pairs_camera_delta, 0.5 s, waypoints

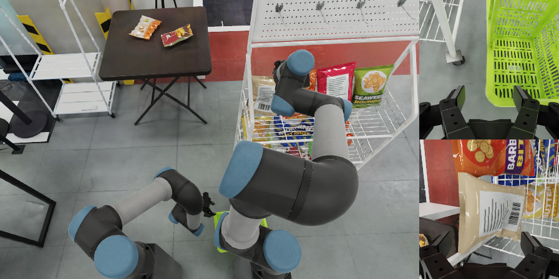R 269 -228 1025, -1 0 100, 4 100 0, 85. L 25 461 1660, 66 42 62, 9 78 -62, 61. Camera 1907, -2 -53 -85

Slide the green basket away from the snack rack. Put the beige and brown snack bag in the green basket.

R: position x=-3 y=-27 z=+65 rotation rx=-4.3 ry=+0.6 rz=+0.3 | L: position x=+44 y=+29 z=+38 rotation rx=-0.4 ry=-0.3 rz=+0.2 grip=-14
